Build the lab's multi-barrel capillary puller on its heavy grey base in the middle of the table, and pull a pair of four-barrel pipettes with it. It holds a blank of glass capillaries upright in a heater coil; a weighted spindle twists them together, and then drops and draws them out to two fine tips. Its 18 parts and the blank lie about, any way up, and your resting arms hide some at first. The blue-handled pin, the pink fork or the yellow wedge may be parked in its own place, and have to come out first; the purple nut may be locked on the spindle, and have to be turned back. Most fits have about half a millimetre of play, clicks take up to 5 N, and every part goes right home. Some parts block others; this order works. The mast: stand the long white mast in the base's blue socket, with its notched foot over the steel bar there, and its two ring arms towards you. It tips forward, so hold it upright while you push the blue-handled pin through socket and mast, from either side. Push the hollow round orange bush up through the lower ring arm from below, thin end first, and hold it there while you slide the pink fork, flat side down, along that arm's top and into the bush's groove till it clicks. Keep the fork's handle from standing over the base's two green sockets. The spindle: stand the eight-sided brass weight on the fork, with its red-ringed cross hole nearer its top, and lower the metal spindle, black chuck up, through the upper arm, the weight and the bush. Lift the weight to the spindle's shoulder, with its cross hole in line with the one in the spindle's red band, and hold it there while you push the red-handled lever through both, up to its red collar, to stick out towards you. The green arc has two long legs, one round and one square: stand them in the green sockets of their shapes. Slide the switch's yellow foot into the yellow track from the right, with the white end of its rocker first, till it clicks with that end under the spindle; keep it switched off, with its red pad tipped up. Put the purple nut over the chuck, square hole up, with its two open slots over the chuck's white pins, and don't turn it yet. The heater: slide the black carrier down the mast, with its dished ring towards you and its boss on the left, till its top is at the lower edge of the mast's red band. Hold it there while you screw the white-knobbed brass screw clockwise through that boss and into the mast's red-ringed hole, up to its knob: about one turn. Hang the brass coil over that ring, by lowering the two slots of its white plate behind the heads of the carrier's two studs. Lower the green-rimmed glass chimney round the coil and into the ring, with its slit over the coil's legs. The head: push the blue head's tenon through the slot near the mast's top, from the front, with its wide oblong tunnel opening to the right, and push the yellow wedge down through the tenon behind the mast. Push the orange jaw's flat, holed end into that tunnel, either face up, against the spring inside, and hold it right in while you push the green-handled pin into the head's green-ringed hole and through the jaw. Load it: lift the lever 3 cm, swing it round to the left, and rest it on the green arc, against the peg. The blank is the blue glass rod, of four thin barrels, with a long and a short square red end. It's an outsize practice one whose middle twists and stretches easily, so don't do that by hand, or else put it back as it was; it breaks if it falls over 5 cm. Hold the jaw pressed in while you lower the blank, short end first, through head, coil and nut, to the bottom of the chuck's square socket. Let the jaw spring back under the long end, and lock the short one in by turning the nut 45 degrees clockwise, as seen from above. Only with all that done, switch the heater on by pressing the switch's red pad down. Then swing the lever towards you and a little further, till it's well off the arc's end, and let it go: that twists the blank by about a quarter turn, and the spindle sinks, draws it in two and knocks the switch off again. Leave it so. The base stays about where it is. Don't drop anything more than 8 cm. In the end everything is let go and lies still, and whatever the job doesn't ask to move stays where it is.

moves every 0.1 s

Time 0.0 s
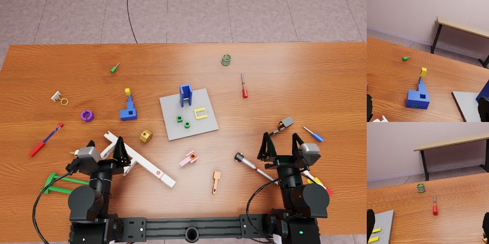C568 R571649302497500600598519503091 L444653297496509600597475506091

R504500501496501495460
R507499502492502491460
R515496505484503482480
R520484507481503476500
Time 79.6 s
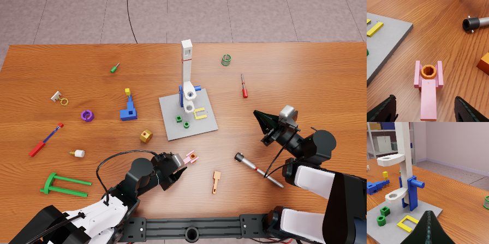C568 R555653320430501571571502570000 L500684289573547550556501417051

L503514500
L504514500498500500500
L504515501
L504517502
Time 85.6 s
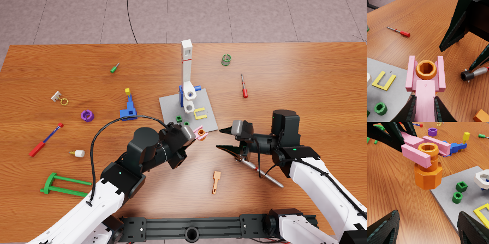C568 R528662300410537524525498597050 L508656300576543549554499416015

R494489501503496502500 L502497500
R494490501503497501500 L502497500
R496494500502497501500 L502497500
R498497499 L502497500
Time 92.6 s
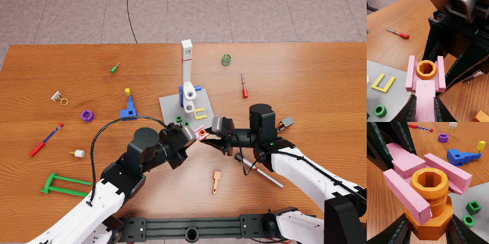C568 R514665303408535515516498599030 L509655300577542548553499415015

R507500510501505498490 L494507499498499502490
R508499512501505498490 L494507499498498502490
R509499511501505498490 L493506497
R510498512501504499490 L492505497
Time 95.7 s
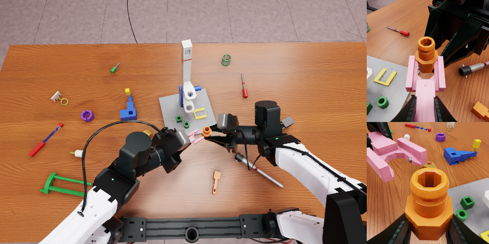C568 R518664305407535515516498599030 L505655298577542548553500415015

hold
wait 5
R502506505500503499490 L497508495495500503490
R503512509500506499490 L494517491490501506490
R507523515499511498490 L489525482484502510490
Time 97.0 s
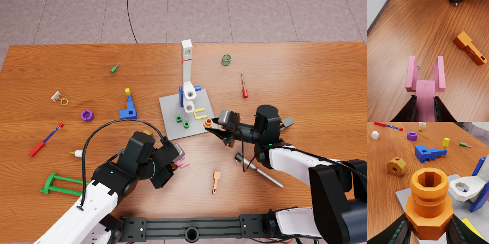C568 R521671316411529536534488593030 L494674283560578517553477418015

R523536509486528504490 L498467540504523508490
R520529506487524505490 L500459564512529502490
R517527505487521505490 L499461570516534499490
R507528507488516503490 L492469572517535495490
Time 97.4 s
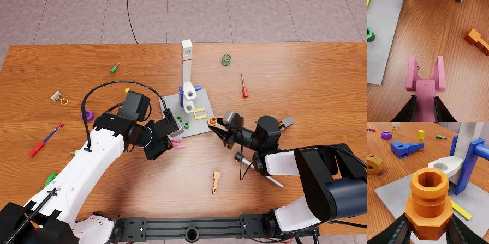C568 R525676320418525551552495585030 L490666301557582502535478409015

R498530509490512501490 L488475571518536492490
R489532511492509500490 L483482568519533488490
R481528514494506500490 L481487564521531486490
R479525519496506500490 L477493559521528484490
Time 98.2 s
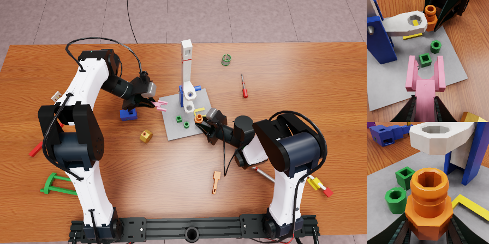C568 R514692329421528554556501583030 L477671336575565488488495401015

R495507506499505500490 L527514520504506476490
R500504502499504500490 L521502514504503483490
R500503501498504500490 L515493509504502488490
R500502500499503499490 L511488507505501493490
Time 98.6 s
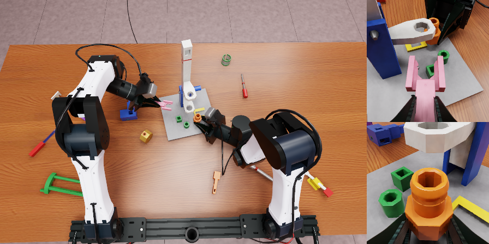C568 R513693330421528555557501582030 L481675339584553486485497401015

R500502500499503499490 L509489506504501495490
R500502500499503499490 L508493505503501497490
R500502500499503499490 L507493505503501497490
R500502500499503499490 L507494505502501498490
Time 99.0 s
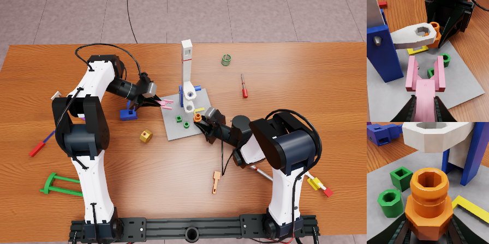C568 R513693330422528555558501582030 L481674339584552486485499401015

R499502499499503500490 L507494505502501498490
R500502499 L507494505
R500502499 L507495504
R501502498 L507495504
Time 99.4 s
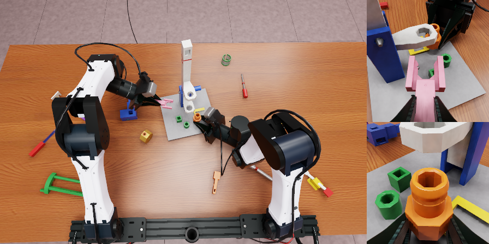C568 R513693330423529557559501581030 L481674339584552487485499401015

R501501498 L507496503
R500501498 L507496503
R500501497 L507496503
R500502497 L507496503
R500501497 L507496504
R500501497 L505496504
R500502497 L505497502
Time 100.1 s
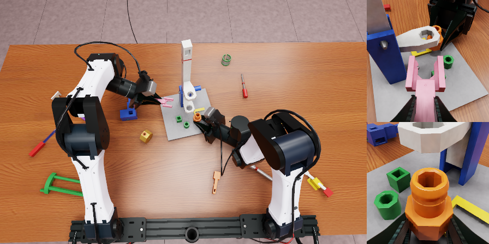C568 R513693330423529557560501580030 L481673340585551487485501401015

R500501497 L505499500
R500501497 L505499500
R500501497 L505499500
R500501497 L505499500
R500501497 L505500500
R500502497 L505500500
R501502497 L504500500
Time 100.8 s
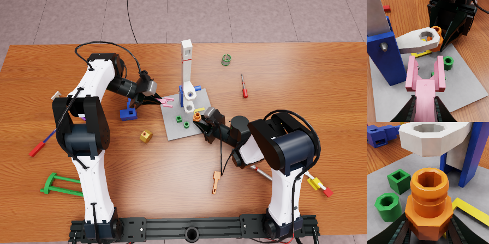C568 R513693330423528557560501580030 L482673340585551487485501401015

R501503497 L503500500
R501504497 L503500500
R499503499 L503500500
R497502501500500500490 L503500500
R497501502 L503500500
R496502504 L502500501
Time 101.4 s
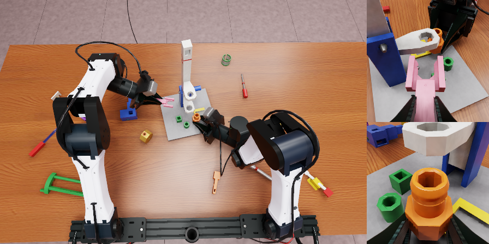C568 R512693330423528557559501580030 L482673340585551487485501401015

R494500506
R493500507
R493500508
R493502509
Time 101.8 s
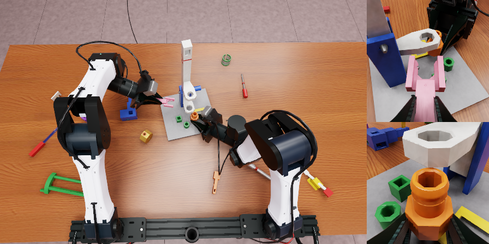C568 R510693331422527557559500581030 L483673340585551487484501401015

R493502508
R493502508
R493502508
R493502508
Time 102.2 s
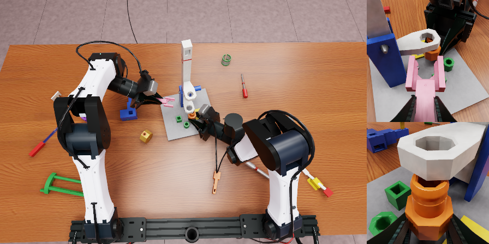C568 R508693333422527557559500581030 L483673340585551487484500401015

R493502508
R493502508
R494502508
R496502506
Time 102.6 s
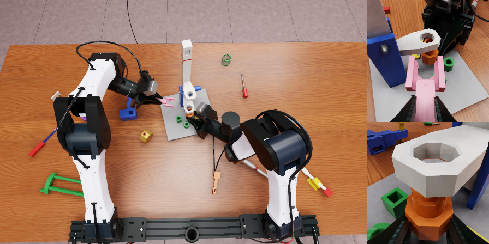C568 R506693335422527557559500581030 L483673340585551487484500401015

R498502505
R499503504
R499502503
R499503503
R499502503
R499502503
R499502503
R499502503
R499502503
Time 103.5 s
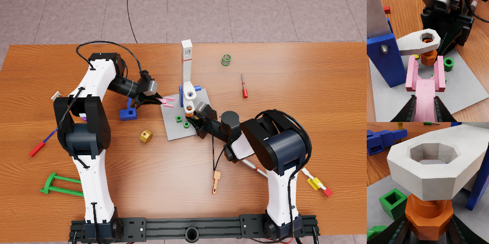C568 R505693335423528557560501580030 L483673340585551487484501401015

R499502502
hold
hold
hold
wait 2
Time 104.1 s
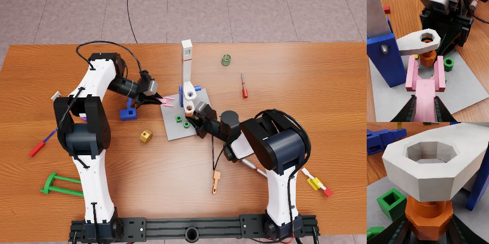C568 R505693336423528557560501580030 L483673340585551487484501401015

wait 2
R500498500
R500497500499500499490
R500495500
R500493500499500498490
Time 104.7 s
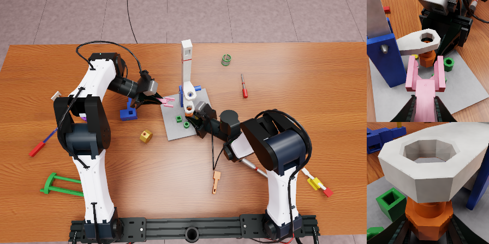C568 R505694336423530557560502580030 L483673340585551487484501401015

R500490500
R500487501503500500490
R499484502505499501490
R499481502505499501490
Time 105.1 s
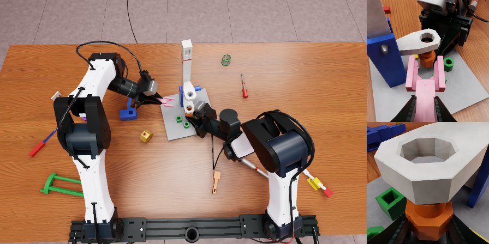C568 R505694336424532556560503580030 L483673340585551487484501401015

R498478503506499501490
R498475503507499502490
R498475503507499502490
R498478503506499502490
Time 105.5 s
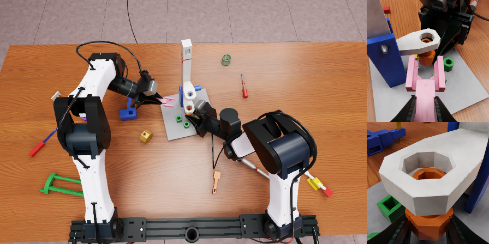C568 R505692336423531556560502580030 L483673340585551487484501401015

R498476503506499501490
R498473502506499501490
R498472503506499502490
R498469503507499502490
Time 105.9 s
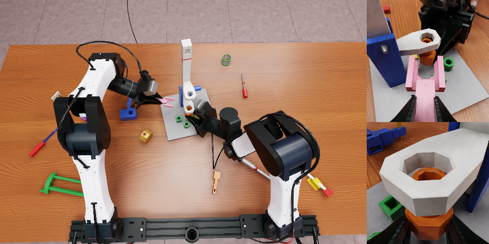C568 R505692336424533556560503580030 L483673340585551487484501401015

R498467503508499502490
R498466504509499503490
R498464505510499503490
R497462506511499504490
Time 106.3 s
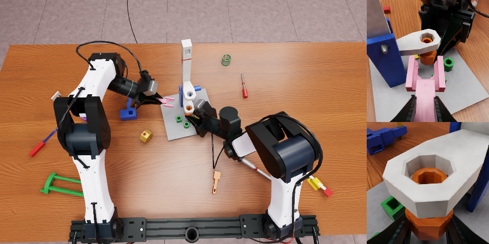C568 R505691335424534555560504580030 L483673340585551487484501401015

R497459507512499504490
R496456508513499505490
R496454508514499505490
R496454508514499505490
R497457508513499505490
R497460507512499504490
R498463506511499504490
R498466506510499503490
R499469505509500503490
R499471504509500503490
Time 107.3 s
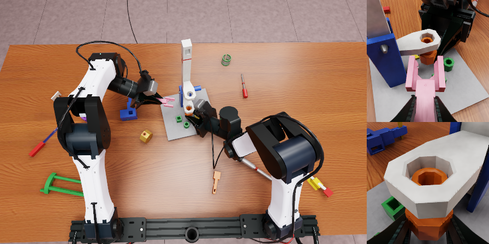C568 R505691335424534555560504580030 L483673340585551487484501401015

R500474504508500502490
R500477503507500502490
R501480502506500502490
R501483501505500501490
R501483501505500501490
R501482501505500501490
R501482501505500501490
R501482501505500501490
R501482501506500501490
R501482501506500501490
R501485501505500501490
R501487501504500501490
